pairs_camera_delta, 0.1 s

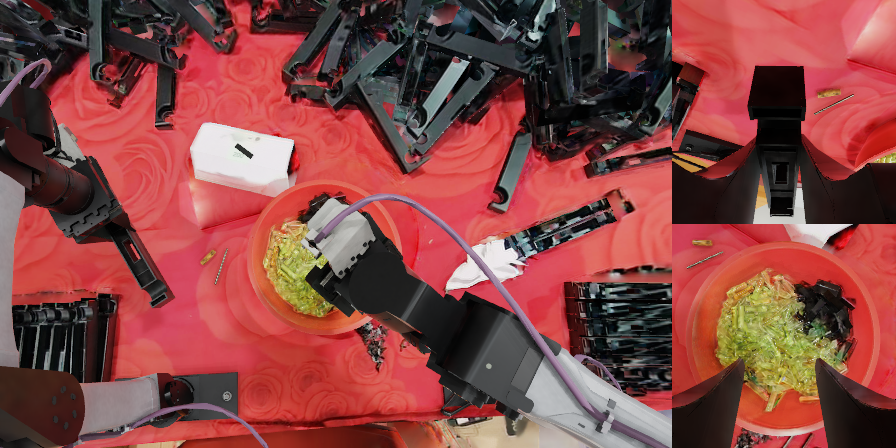R 3 47 583, -60 -39 70, 65 -74 14, 53. L -328 6 651, 0 18 98, 83 -55 10, 26. Camera 784, 0 -18 -98

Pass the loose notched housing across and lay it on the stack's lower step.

R: position x=+7 y=+3 z=+12 rotation rx=-0.4 ry=+1.4 rz=-0.2 grip=+1 | L: position x=-28 y=+11 z=-3 rotation rx=-0.2 ry=+0.5 rz=+5.6 grip=-26
